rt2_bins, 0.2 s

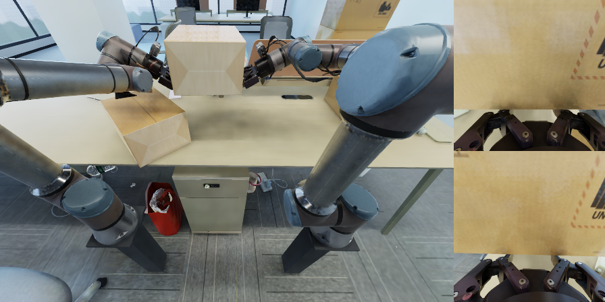R 450 -35 217, -6 88 -46, 100 7 0, 87. L 433 159 214, 6 -85 -53, -100 -8 1, 88. Camera -278 -18 514, 72 1 -69, 1 -100 0

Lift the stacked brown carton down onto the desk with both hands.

0 128 122 127 127 128 124 0 131 122 127 129 128 123 0
